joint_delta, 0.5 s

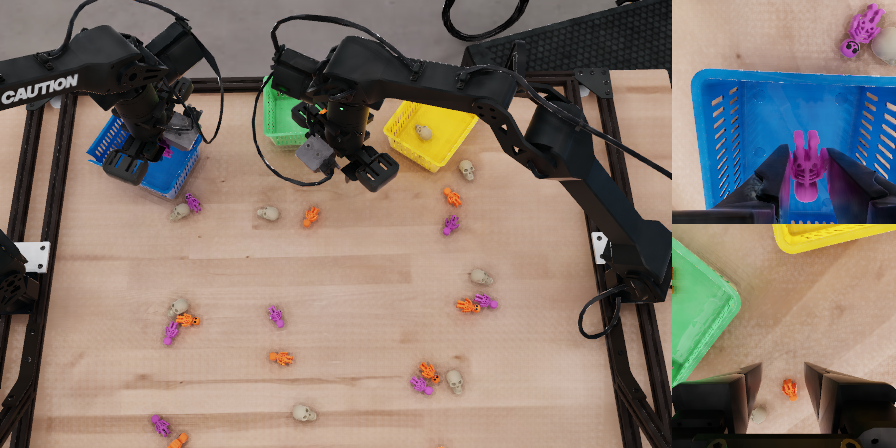R joints -27 137 117 -69 -10 -68, 185 -31 59, -13 9 -99, -74 -67 4, 37. L joints 45 100 67 -57 0 68, 214 245 77, 0 0 -100, -92 39 0, 13. Camera -271 -28 1006, 36 0 -93, -2 -100 -1

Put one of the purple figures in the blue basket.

R573579589496483398501 L500500500500500500487
